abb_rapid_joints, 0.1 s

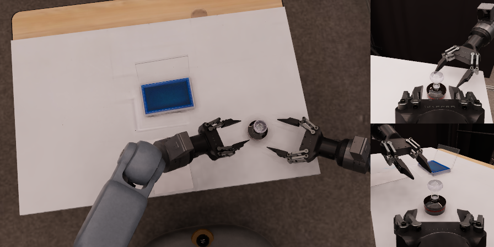R joints -71 56 26 71 14 19 -58, 383 -225 30, 45 78 -42, 86 -50 0, 79. L joints 55 -74 4 -86 3 11 43, 392 -134 77, 23 -85 -47, -97 -25 -1, 52. Camera 163 43 1219, 23 -3 -97, -14 -99 0
T_ROB_R: MoveAbsJ [-70.5,55.8,25.8,71.2,13.9,18.5,-57.8], vmax, fine, tool0;
T_ROB_R: g_MoveTo 78.7;
T_ROB_L: MoveAbsJ [54.7,-73.6,4.4,-85.7,2.9,11.0,43.2], vmax, fine, tool0;
T_ROB_L: g_MoveTo 52.4;

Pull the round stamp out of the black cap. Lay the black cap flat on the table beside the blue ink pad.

T_ROB_R: MoveAbsJ [-70.0,56.5,25.3,70.9,13.2,18.4,-57.4], vmax, fine, tool0;
T_ROB_R: g_MoveTo 77.4;
T_ROB_L: MoveAbsJ [54.2,-74.4,5.0,-84.2,3.1,10.4,42.5], vmax, fine, tool0;
T_ROB_L: g_MoveTo 51.7;
